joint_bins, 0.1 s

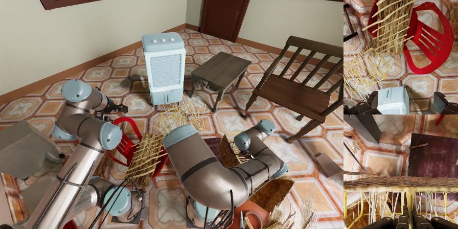R joints 29 -98 127 -118 -90 14, 300 -481 592, 0 0 -100, 97 25 0, 7. L joints 72 -126 112 -104 -83 -16, 377 264 878, 49 -2 -87, 1 100 -2, 88. Camera -95 -56 1424, 65 4 -76, 5 -100 -1

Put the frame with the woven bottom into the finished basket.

124 137 121 126 128 148 1 128 128 128 128 128 128 255
